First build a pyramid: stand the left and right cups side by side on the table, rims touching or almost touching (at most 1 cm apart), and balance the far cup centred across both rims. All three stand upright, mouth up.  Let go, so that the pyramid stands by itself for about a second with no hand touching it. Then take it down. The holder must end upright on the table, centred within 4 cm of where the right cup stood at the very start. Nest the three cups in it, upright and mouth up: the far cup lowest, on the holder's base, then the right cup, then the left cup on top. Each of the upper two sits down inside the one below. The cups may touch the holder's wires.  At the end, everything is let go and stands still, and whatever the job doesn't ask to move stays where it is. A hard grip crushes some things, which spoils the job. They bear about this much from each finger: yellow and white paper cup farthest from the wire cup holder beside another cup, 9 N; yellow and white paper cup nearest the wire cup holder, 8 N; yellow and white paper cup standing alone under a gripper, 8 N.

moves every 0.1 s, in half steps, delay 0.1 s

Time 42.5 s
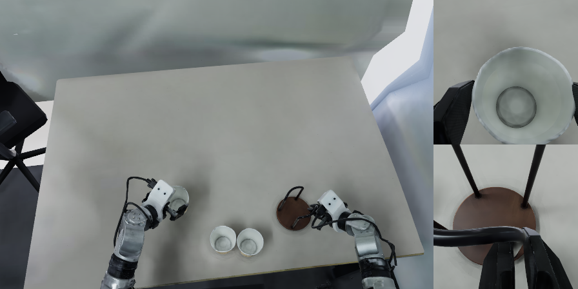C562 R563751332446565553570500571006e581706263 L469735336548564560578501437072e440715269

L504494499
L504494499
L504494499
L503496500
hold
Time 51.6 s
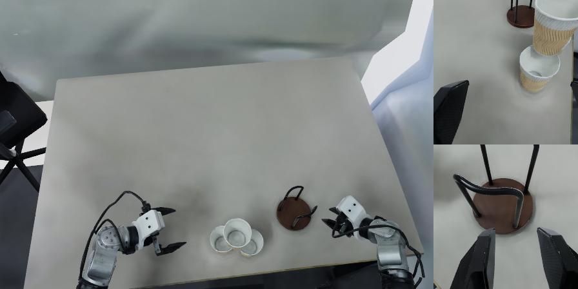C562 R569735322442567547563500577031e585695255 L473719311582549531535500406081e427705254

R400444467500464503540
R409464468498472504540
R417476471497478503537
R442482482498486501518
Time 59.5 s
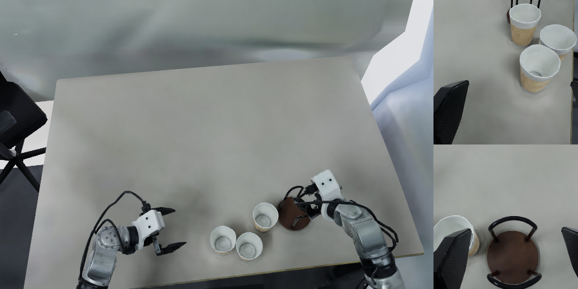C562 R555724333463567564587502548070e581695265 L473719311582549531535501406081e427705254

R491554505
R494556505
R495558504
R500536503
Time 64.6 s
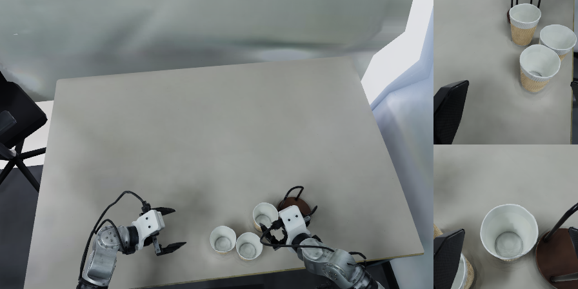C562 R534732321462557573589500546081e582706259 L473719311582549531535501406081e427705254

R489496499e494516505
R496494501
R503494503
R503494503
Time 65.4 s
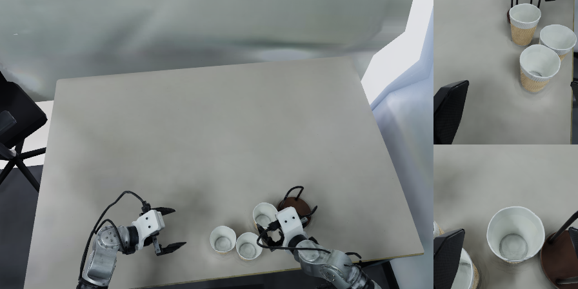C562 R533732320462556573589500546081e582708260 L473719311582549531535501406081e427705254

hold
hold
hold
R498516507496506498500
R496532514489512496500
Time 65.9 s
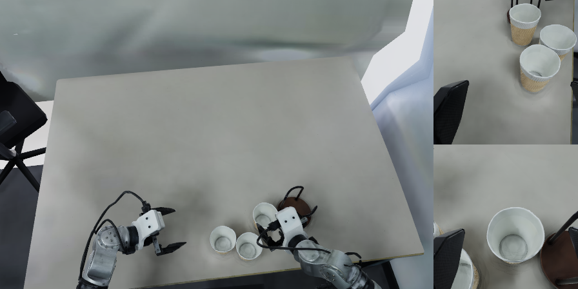C562 R532732321463556574589500545081e581709262 L473719311582549531535501406081e427705254

R493554519482518494500
R498570523477522488500
R499570520482516492500
R500566518489508494500
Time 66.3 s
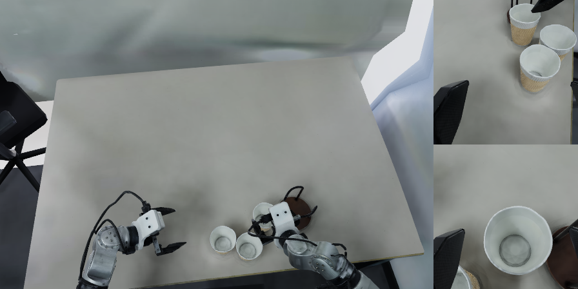C562 R530741324471564571593502536081e577713266 L473719311582549531535501406081e427705254

R501550520496504495500
R501538520
R500524513e487520503
R499512508e490516501
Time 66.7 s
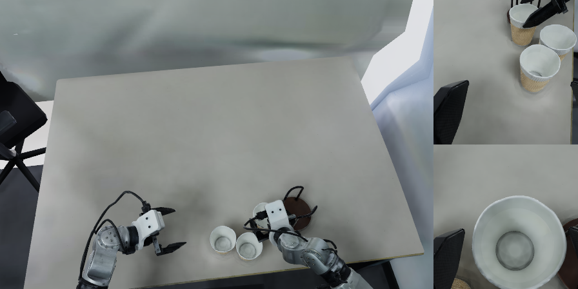C562 R530748327474566570594502534081e574716268 L473719311582549531535501406081e427705254

R503504503502500499488
R506502500500500497488
R502502499502500499493
hold
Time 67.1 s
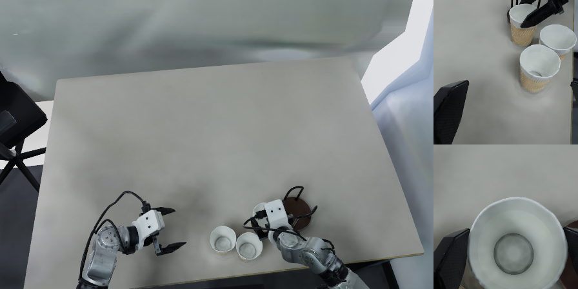C562 R530748327474566571594501534071e573718268 L473719311582549531535501406081e427705254

R498488501
R498476501
R494454505500492500500
R492438507498484501500
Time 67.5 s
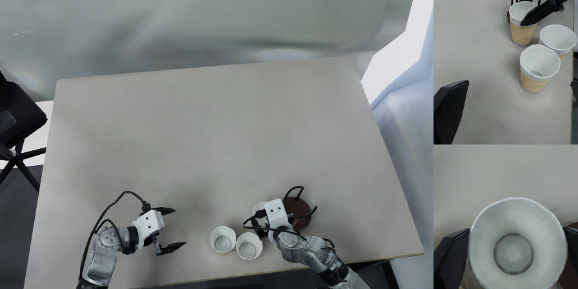C562 R530744328474565571594500535071e573715269 L473719311582549531535501406081e427705254

R492442507497480500500
R493456504496480501500
R496478501497488503500e494492511
R500492500e495504504
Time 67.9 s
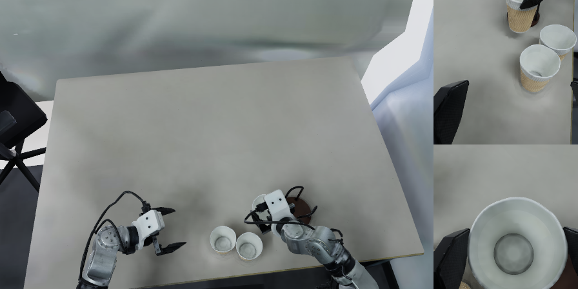C562 R529736329466566567589500545071e573710272 L473719311582549531535501406081e427705254

hold
R504498502
hold
hold
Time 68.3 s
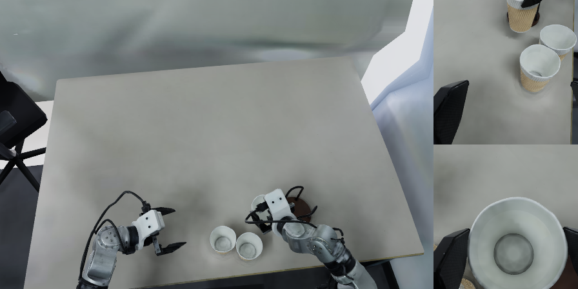C562 R528735329465566567589501546071e573710273 L473719311582549531535501406081e427705254

R503480503501498502500
R504464505504496502500
R504438507507492505500
R504424507508488506500
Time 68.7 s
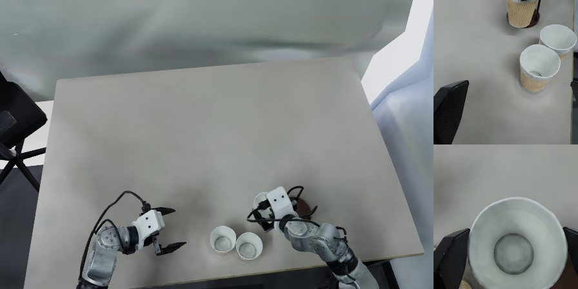C562 R529730330464564568588500547071e573707273 L473719311582549531535501406081e427705254

R504418507508488506500
R505420506508488506500
R522430507505490506500
R539438509504492505500
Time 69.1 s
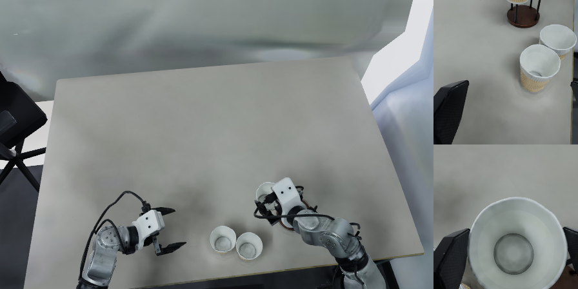C562 R530715332455558568584501555071e575700274 L473719311582549531535501406081e427705254

R564464510497502500500
R577486510492506497500
R556498507492506497500
R556504507492506494500
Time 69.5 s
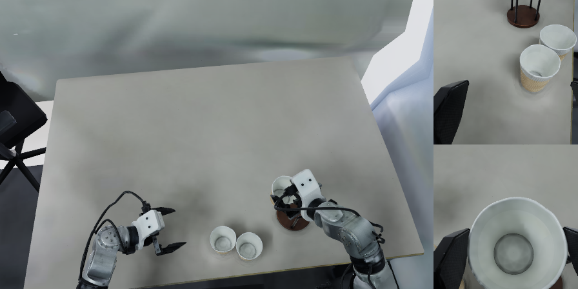C562 R542711333457560567585502552071e577695271 L473719311582549531535501406081e427705254

R565510505491506492500
R558508506493508492500e511474480
R542520506495506497500
R529530506496502498500
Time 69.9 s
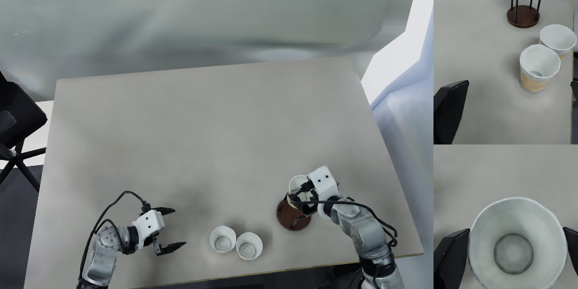C562 R551712333462565566587500550071e579692268 L473719311582549531535501406081e427705254

R522548504
R515556505
R503564503
R495562507506498500500
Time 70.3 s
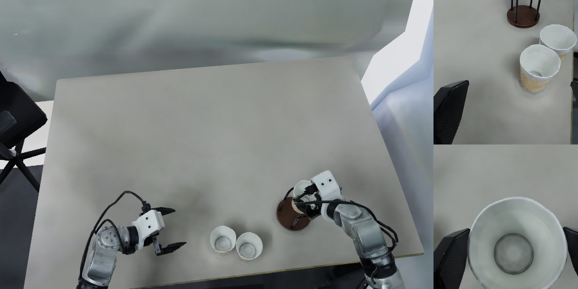C562 R555724333464568564588502548071e581695265 L473719311582549531535501406081e427705254

R494544505507498502500
R495538507507498502500
R498540507506500500500
R498544507
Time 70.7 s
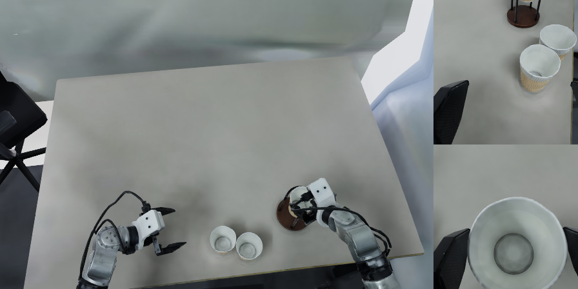C562 R554734333462567564587503549071e581699264 L473719311582549531535501406081e427705254

R498526504
R500522503
R500522503
R500526503
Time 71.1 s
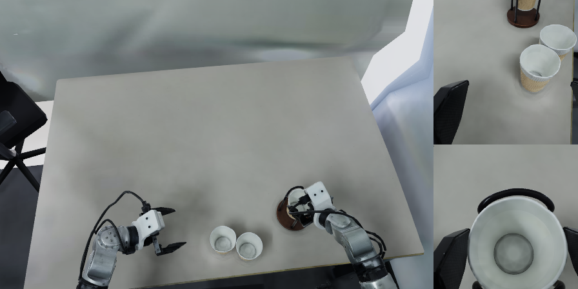C562 R554739334462566565587502549071e581702263 L473719311582549531535501406081e427705254

R501520502
R504514502
R504512502
R503514503
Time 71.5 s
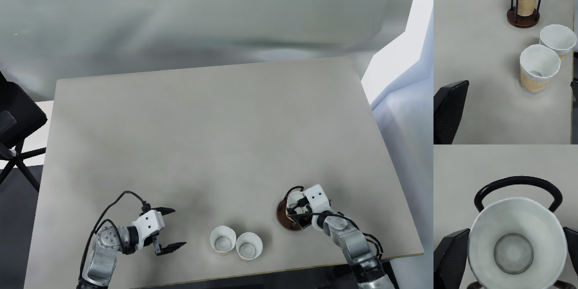C562 R554742334462566565587502549071e581704263 L473719311582549531535501406081e427705254

R501516502
R501516502
R503512500
R503510500
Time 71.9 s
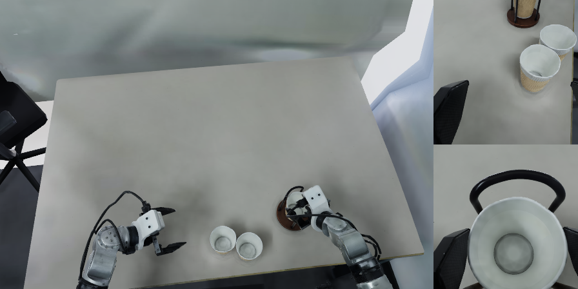C562 R554745334462566565587501549071e581705263 L473719311582549531535501406081e427705254

R502506499
hold
hold
hold
R500500500500500500511
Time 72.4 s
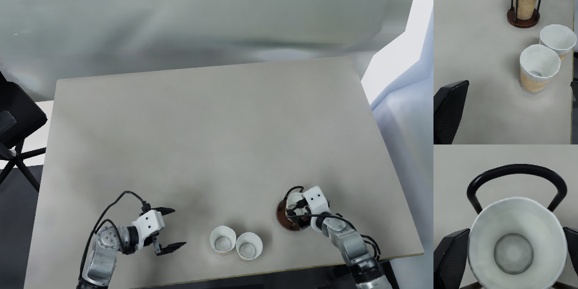C562 R554745334462566565587502549071e581706263 L473719311582549531535501406081e427705254

R500500500500500500511
R503492497500500500507
R505482493
R505474490
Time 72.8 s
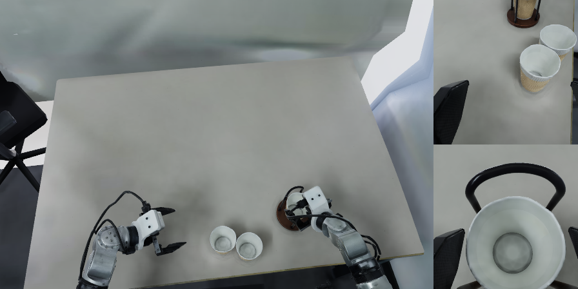C562 R555745334464566565588500548081e582705262 L473719311582549531535501406081e427705254

R502466487
R504462486
R503460485
R499446477501494502500
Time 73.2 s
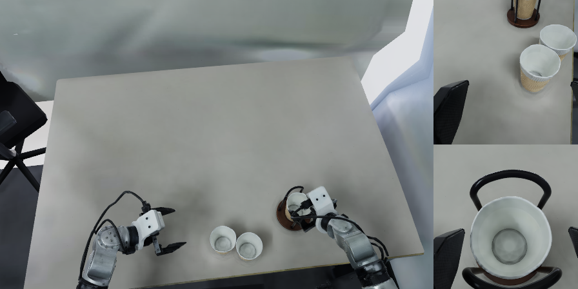C562 R556739332464566566588500548081e583700260 L473719311582549531535501406081e427705254

R491438468500490503500
R468450454500476503500
R447468445500466503500
R434482438500456503500
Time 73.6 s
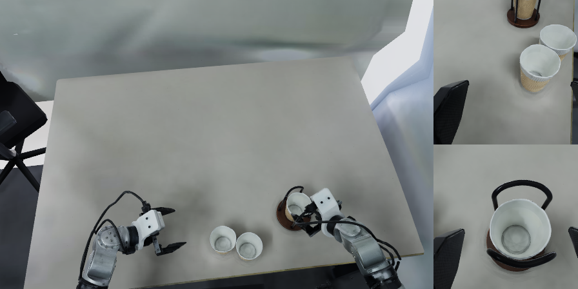C562 R553732324457567560582500558081e584694256 L473719311582549531535501406081e427705254

R431482441503456503500
R452486462503470503500
R456492464503470503500
R452500457503466503500
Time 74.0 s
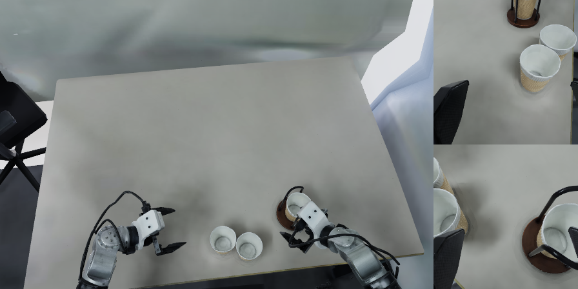C562 R544730316444566550568501574081e585691253 L473719311582549531535501406081e427705254

R447512448501460502500
R449512454503460500500
R465510469503470500500
R476516473500476500500
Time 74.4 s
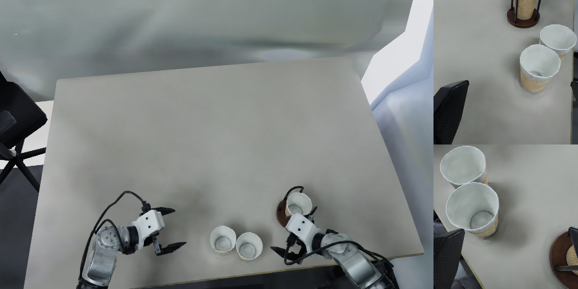C562 R535732308434566536549501587081e585692252 L473719311582549531535501406081e427705254

R479518476500480500500
R480520477500482500500
R483518480500484500500
R488514486500488500500
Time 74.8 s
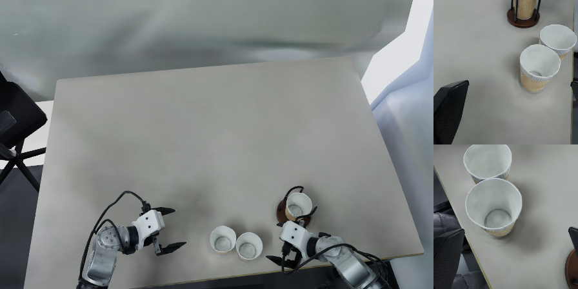C562 R531735305430565529539501592081e585694253 L473719311582549531535501406081e427705254

R490514488497490500500
R491512489500490500500
R491512489500490500500
R492514488500490500500
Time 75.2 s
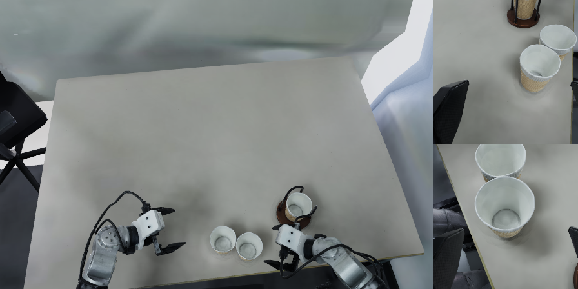C562 R529737303428565525533500594081e585696254 L473719311582549531535501406081e427705254

R494512490497492500500
R496506495
R497502497
hold
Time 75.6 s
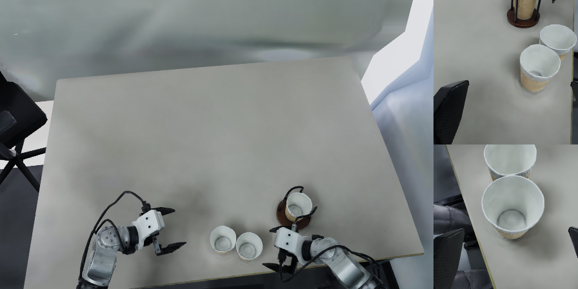C562 R528738302427565522530501595081e585697254 L473719311582549531535501406081e427705254

hold
hold
R491516502
R483530504
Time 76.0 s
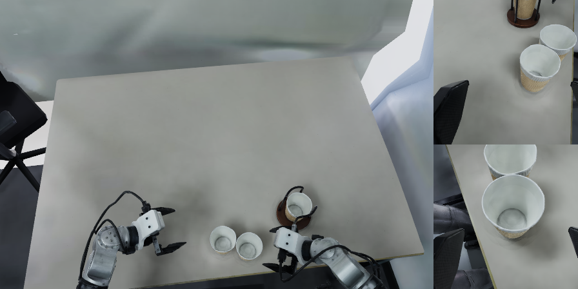C562 R528738302427565521530502596081e585699255 L473719311582549531535501406081e427705254

R469546511
R461556513
R458546515
R461536516
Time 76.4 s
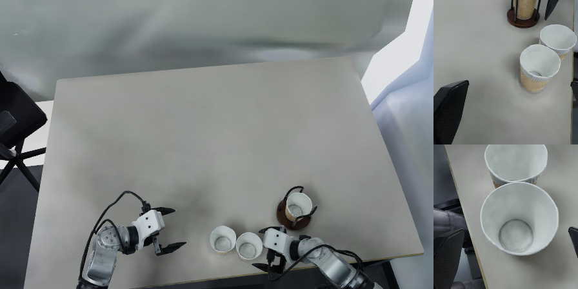C562 R520746304426564521529502596081e582706260 L473719311582549531535501406081e427705254

R472520511
R480514507
R491508505
R494502505
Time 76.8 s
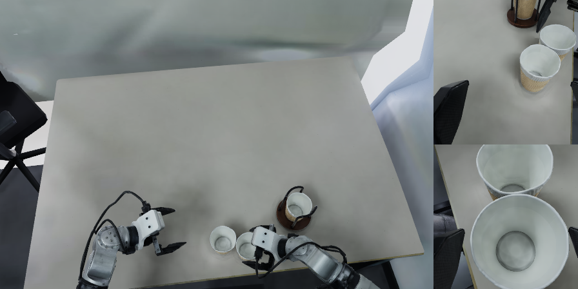C562 R515748305427565521529502596081e579710264 L473719311582549531535501406081e427705254

R498500504502502499488
R498500501503502500488
R497498500501500502493
R496498498
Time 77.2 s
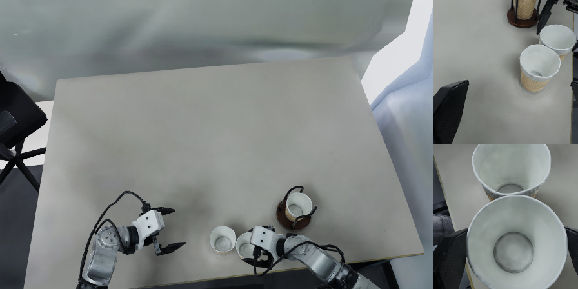C562 R516748306428566522531501595072e579710264 L473719311582549531535501406081e427705254

R499490498
R502480499
R507458499
R509440495
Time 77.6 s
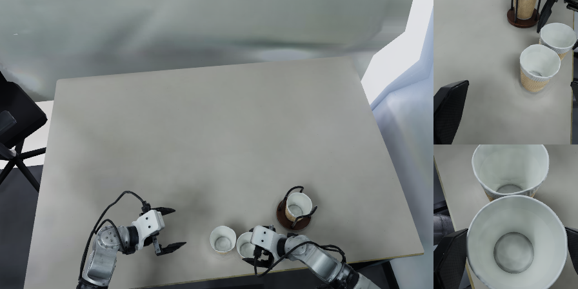C562 R517746306428566522531501595072e579708264 L473719311582549531535501406081e427705254

R509438495
R505446493
R502466496
R500484497
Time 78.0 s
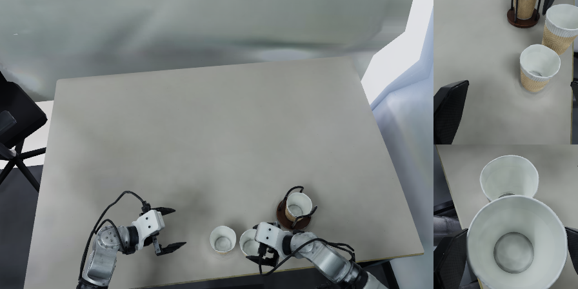C562 R518737305428566522530501595072e581704264 L473719311582549531535501406081e427705254

R499494498
R500496500
hold
hold
hold
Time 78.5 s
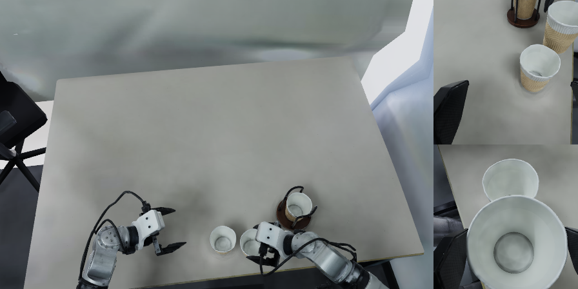C562 R518736305428566522530501595071e581703264 L473719311582549531535501406081e427705254

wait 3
R509484508500508500500
R519468516500516500500
R535442531499528498500
R544422541500536500500
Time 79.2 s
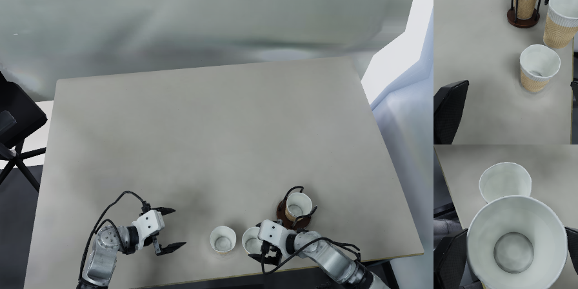C562 R521731307430566527537500593071e581700264 L473719311582549531535501406081e427705254

R556414549498542501500
R563418551497544503500
R567436553496544501500
R566454552496542501500
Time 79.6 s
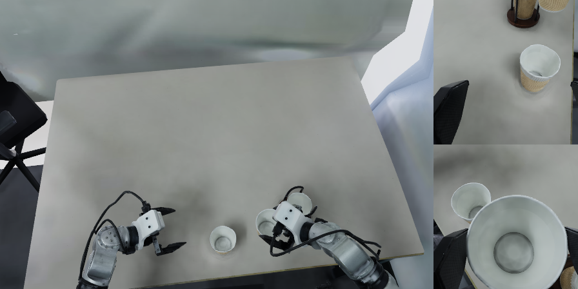C562 R531716316438565545558499581071e581693264 L473719311582549531535501406081e427705254

R552474539496532501500
R555490542496530501500
R563496549497532500500
R560498548499530498500
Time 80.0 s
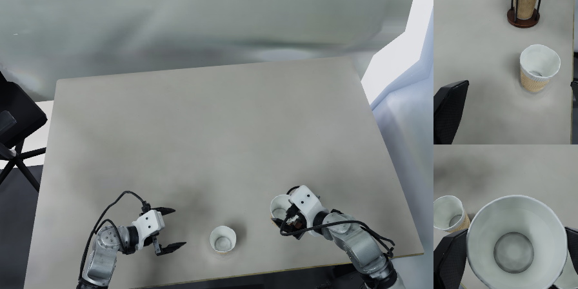C562 R540712323447565554572501569071e581690265 L473719311582549531535501406081e427705254

R560502548499530498500
R564504553497532500500
R558504545499528498500
R546512535497524497500
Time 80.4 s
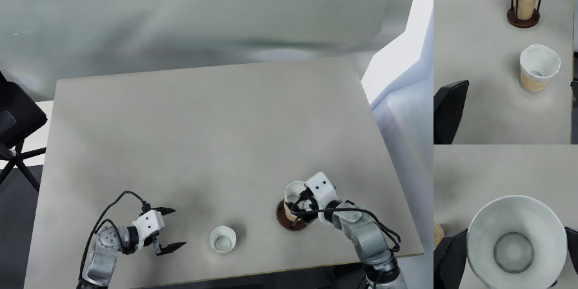C562 R549711331456565563583501556071e580690266 L473719311582549531535501406081e427705254

R532520522497520497500
R519532516499512498500
R512540508500506500500
R502554506
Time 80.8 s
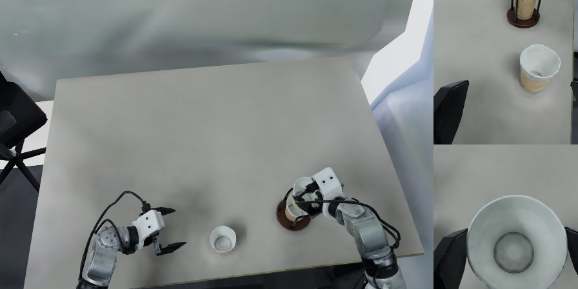C562 R554717333463567564587502549071e580693266 L473719311582549531535501406081e427705254

R497564505
R497546505
R494538505
R497540505
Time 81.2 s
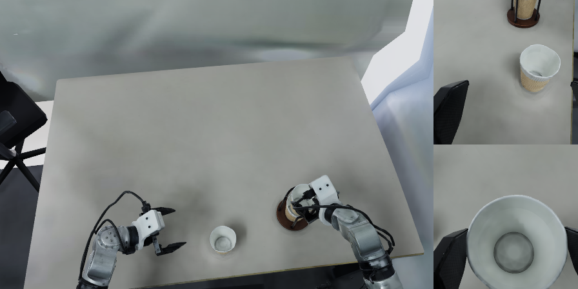C562 R554728333462567564587502549071e581698264 L473719311582549531535501406081e427705254

R498548504
R498526507
R501520507
R501522504
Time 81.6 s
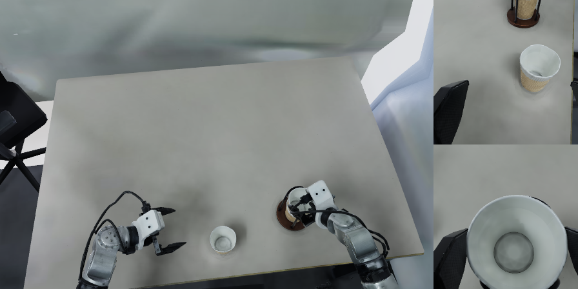C562 R553734333461565565587502550071e582701263 L473719311582549531535501406081e427705254

R503526503
R503522503
R503516503
R503514503
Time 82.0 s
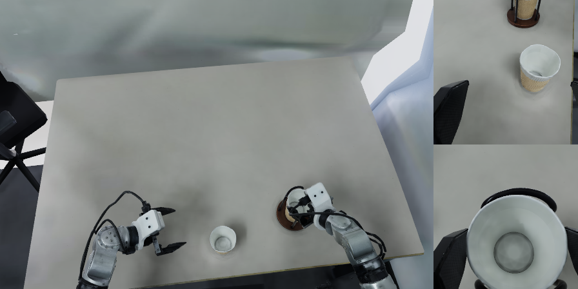C562 R553738333461565565587502550071e582703262 L473719311582549531535501406081e427705254

R503516503
R504518502
R504518502
R504512502
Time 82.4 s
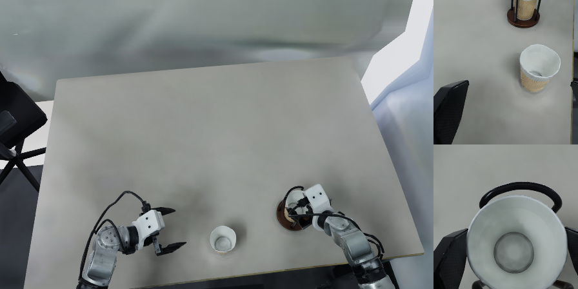C562 R553741333461565565587502550071e582704262 L473719311582549531535501406081e427705254

R504506502
R505504503
R504504502
R504504502
R504502502
R504502502
hold
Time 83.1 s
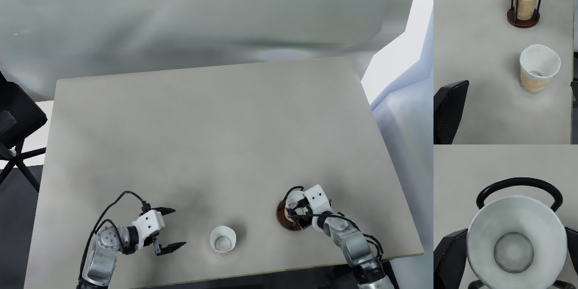C562 R554742333462566565587502550071e582704262 L473719311582549531535501406081e427705254

hold
hold
hold
R500500500500500500510
R500500500500500500510
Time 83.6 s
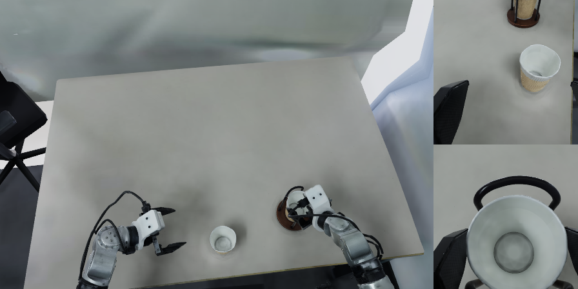C562 R554742333462566565587501549074e582704262 L473719311582549531535501406081e427705254

R502490496500500500507
R503480492
R505472488
R504466486
